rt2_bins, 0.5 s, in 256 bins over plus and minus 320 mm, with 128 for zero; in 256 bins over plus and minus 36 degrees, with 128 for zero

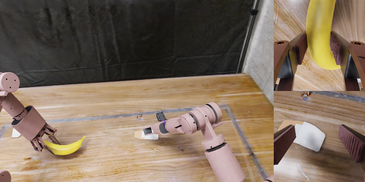R 575 -146 52, 62 15 -77, 24 -97 1, 66. L 517 254 56, -4 -31 -95, 89 -45 11, 32. Camera -18 -33 768, 76 -5 -65, -9 -100 -2

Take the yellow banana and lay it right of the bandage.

0 124 160 145 90 134 211 48 128 128 128 128 128 128 255
